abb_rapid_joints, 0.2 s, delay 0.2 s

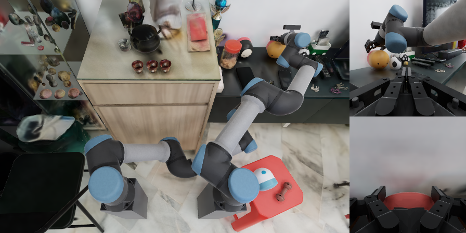R joints -218 -6 14 -145 -62 -24, 973 -694 237, 80 -2 -59, -3 -100 0, 78. L joints -248 42 -54 -172 -71 2, 552 -523 234, 66 -75 7, -75 -66 0, 1. Camera -152 18 1104, 51 -2 -86, 0 -100 2
T_ROB_R: MoveAbsJ [-218.3,-6.2,13.7,-144.9,-61.5,-24.1], vmax, fine, tool0;
T_ROB_R: g_MoveTo 78.5;
T_ROB_L: MoveAbsJ [-247.6,41.7,-54.2,-171.8,-71.2,1.5], vmax, fine, tool0;
T_ROB_L: g_MoveTo 1.2;

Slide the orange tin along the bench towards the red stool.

T_ROB_R: MoveAbsJ [-218.3,-10.9,23.9,-149.8,-61.7,-23.9], vmax, fine, tool0;
T_ROB_R: g_MoveTo 78.0;
T_ROB_L: g_MoveTo 0.1;
